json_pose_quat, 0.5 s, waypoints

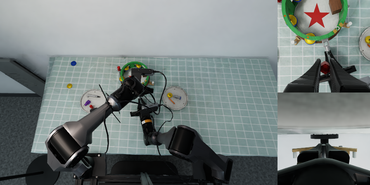R 330 46 34, 94 25 -25, -25 97 1, 8. L 329 63 176, 35 -3 -94, -5 -100 1, 14. Camera 36 50 851, 39 1 -92, 2 -100 0
{"right": {"position": [0.330, 0.046, 0.034], "rotation": [0.607, -0.098, 0.784, 0.082], "gripper": 0.008}, "left": {"position": [0.329, 0.063, 0.176], "rotation": [0.010, 0.984, -0.026, 0.177], "gripper": 0.014}}

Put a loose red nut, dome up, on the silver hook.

{"right": {"rotation": [0.607, -0.097, 0.784, 0.081], "gripper": 0.000}, "left": {"position": [0.336, 0.053, 0.167], "rotation": [0.001, 0.982, 0.014, 0.187], "gripper": 0.000}}
